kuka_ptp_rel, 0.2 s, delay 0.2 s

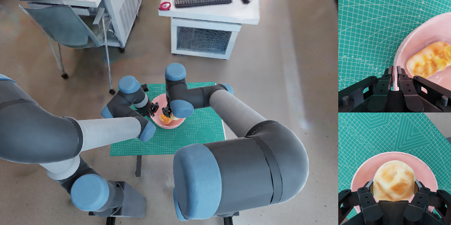R joints -171 -89 128 -128 -90 145, 384 -51 138, 0 0 -100, -70 71 0, 63. L joints -218 -84 137 -154 -98 -54, 392 70 83, 5 -21 -98, 25 -94 22, 7. Camera -84 -38 973, 48 1 -88, 0 -100 -2

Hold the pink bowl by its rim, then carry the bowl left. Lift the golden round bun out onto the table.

R: GRIP(22.9)
L: GRIP(0.0)
